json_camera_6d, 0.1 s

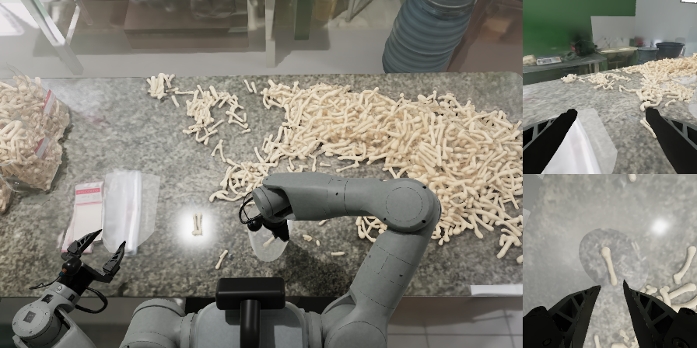R 34 172 1126, 0 46 89, -48 -78 41, 32. L -415 176 1002, 39 -68 61, 91 37 -17, 82. Camera 1195, -2 -44 -90
{"right": {"position": [0.034, 0.172, 1.126], "rotation": [-0.879, 0.423, -0.218, -0.476, -0.780, 0.407], "gripper": 0.032}, "left": {"position": [-0.415, 0.176, 1.002], "rotation": [0.109, -0.628, -0.770, 0.913, 0.370, -0.172], "gripper": 0.082}}

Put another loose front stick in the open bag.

{"right": {"position": [0.034, 0.152, 1.089], "rotation": [-0.876, 0.366, -0.314, -0.471, -0.786, 0.399], "gripper": 0.033}, "left": {"position": [-0.415, 0.176, 1.002], "rotation": [0.109, -0.628, -0.770, 0.913, 0.370, -0.172], "gripper": 0.082}}
